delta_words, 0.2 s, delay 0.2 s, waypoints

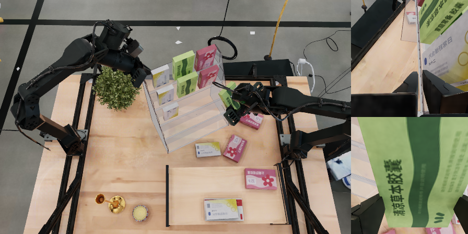R 219 855 427, -33 81 48, 72 -12 68, 65. L -100 735 489, 71 69 13, 42 -27 -86, 3. Camera 1058, -1 92 40, 100 1 0

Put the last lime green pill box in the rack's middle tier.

R left 106 up 17 near 29 tipaway 19 cw 11 tipleft 19 close 7 L right 1 up 1 near 1 tipaway 0 close 3
